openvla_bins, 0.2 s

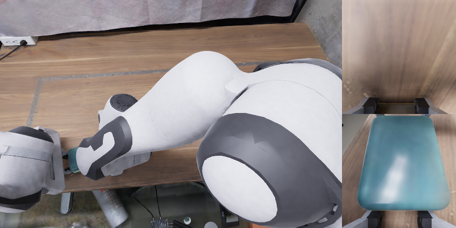R -214 129 746, -36 56 75, -33 -83 46, 39. L -344 163 725, 34 35 87, -33 -83 46, 38. Camera 736, 1 -49 -87

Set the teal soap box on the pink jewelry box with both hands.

128 120 115 128 128 128 137 128 120 114 128 128 128 134
